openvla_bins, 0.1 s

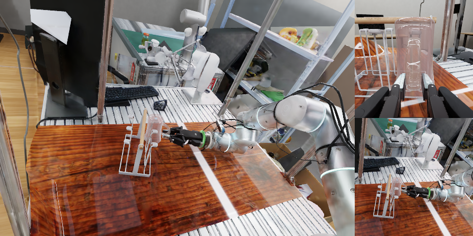R -63 78 985, -95 -16 -26, -11 -62 78, 24. Camera 734, 28 -77 -57

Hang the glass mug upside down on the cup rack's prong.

128 128 128 128 128 128 1
